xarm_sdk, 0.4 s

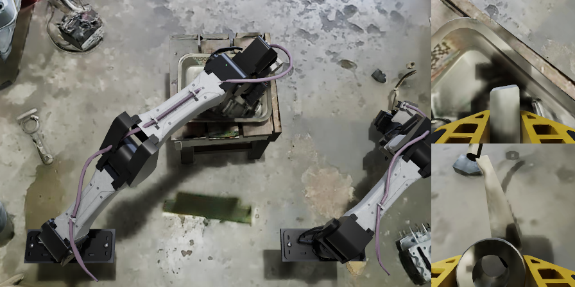R 431 -670 -251, 72 -29 -64, -39 -92 -1, 42. L 402 -137 73, 31 -36 -88, -74 -67 1, 19. Camera 1 5 976, 26 -5 -96, 0 -100 5
right.set_servo_cartesian([430.7, -669.6, -251.0, -178.8, -50.5, -23.6])
right.set_gripper_position(377)
left.set_servo_cartesian([401.6, -137.4, 72.9, 179.4, -28.3, -47.6])
left.set_gripper_position(175)

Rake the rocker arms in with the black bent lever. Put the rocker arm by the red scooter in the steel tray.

right.set_servo_cartesian([437.5, -670.9, -253.6, -180.7, -48.8, -21.8])
right.set_gripper_position(0)
left.set_servo_cartesian([405.1, -131.8, 64.8, 179.8, -28.6, -47.4])
left.set_gripper_position(0)
